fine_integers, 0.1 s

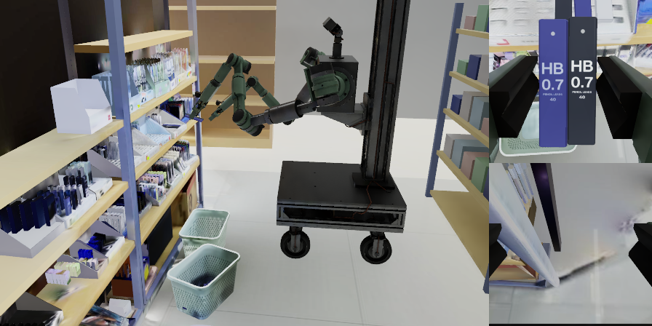R 734 -415 558, 74 3 -67, 4 -100 0, 75. L 709 80 697, 58 -6 -81, -10 -100 1, 39. Base. Camera 198 2068 1194, 12 -93 -34, -99 -13 0
73372,-41546,55768,-28535,-502,-12755,7540,70941,8031,69684,29528,-1403,9470,3862,0,0,0

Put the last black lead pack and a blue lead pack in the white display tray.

73369,-41551,55763,-28535,-501,-12746,7540,71266,7958,69458,29575,-1376,9408,3384,0,0,0
